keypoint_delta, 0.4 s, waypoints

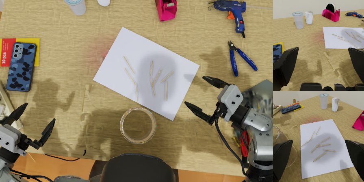R 179 645 103, -76 34 55, 61 11 78, 82. L -244 661 41, 48 26 84, 87 -3 -49, 82. Camera 844, 2 99 16, 100 -2 0

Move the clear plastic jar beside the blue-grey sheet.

R370485512514538396438524434
